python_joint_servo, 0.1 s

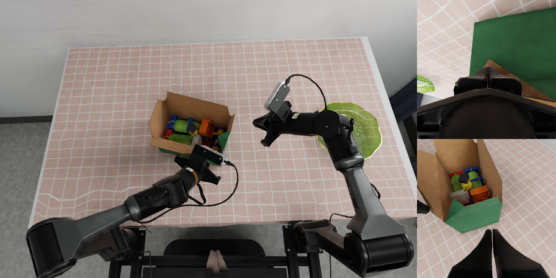R joints 7 75 -66 39 58 -63, 305 -142 248, 38 58 -72, 84 -55 -1, 0. L joints -62 79 -52 31 35 -51, 220 15 160, 53 -35 -77, 53 85 -2, 0. Camera -6 1 915, 37 0 -93, -4 -100 -2
right.servo_j([0.115, 1.303, -1.148, 0.673, 1.019, -1.094])
right.gripper.move(0.000)
left.servo_j([-1.074, 1.371, -0.909, 0.533, 0.615, -0.897])
left.gripper.move(0.000)

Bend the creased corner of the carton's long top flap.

right.servo_j([0.114, 1.302, -1.147, 0.674, 1.019, -1.094])
left.servo_j([-1.063, 1.386, -0.900, 0.537, 0.619, -0.893])
